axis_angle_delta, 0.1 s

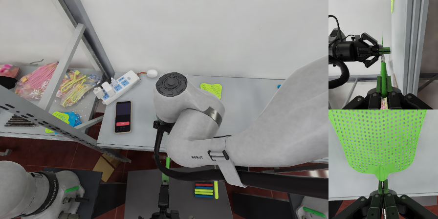R 252 74 47, 0 1 -100, -2 -100 -1, 4. L 78 80 57, 100 1 2, 2 0 -100, 12. Camera 62 65 659, 43 6 -90, 8 -100 -3

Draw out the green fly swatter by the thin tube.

right position: 5.7 0.2 -0.1; rotation: -0.56 0.19 0.81 1.2; gripper: 0.0
left position: -3.2 0.1 -0.4; rotation: 0.25 0.94 -0.23 0.9; gripper: 0.0
